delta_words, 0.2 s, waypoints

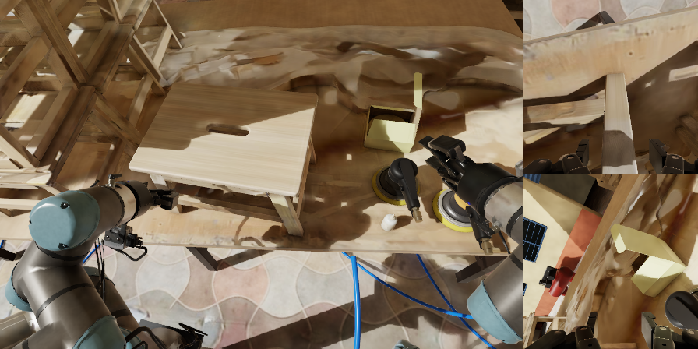R 283 524 361, -25 42 87, 44 85 -28, 50. L -311 590 346, 0 80 60, -96 -17 23, 65. Camera 761, -9 84 53, 99 11 0

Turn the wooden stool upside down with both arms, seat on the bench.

R left 16 up 8 away 16 tipaway 2 ccw 1 tipleft 2 open 1 L open 1
